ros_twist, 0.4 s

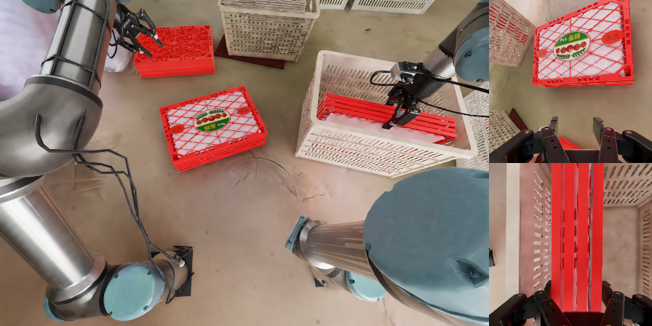R 439 -459 269, -10 5 -99, 95 -29 -10, 69. L 756 310 298, 1 -51 -86, -26 83 -50, 55. Camera 103 24 749, 39 -3 -92, -5 -100 2

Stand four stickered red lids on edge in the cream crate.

right_twist: {linear: {x: -0.001, y: 0.000, z: -0.010}, angular: {x: 0.00, y: 0.00, z: 0.00}}
right_gripper: {position: 0.030}
left_twist: {linear: {x: 0.000, y: 0.000, z: 0.000}, angular: {x: 0.00, y: 0.00, z: 0.00}}
left_gripper: {position: 0.055}
